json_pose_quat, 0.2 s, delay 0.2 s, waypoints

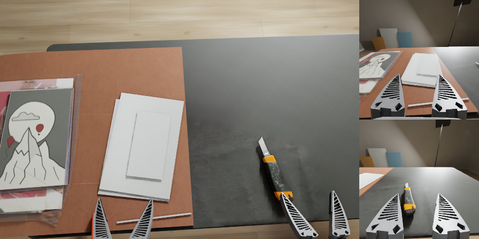R 507 -243 76, 89 -1 -45, 0 -100 1, 119. L 505 224 73, 89 -1 -46, -2 -100 -1, 119. Base. Camera 492 100 785, 31 -3 -95, -3 -100 2
{"right": {"position": [0.507, -0.243, 0.076], "rotation": [0.004, 0.851, 0.001, 0.525], "gripper": 0.119}, "left": {"position": [0.505, 0.224, 0.073], "rotation": [0.002, 0.854, -0.010, 0.520], "gripper": 0.119}, "base": [0.000, 0.000, 0.000]}

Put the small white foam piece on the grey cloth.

{"base": [0.018, 0.007, -0.004]}
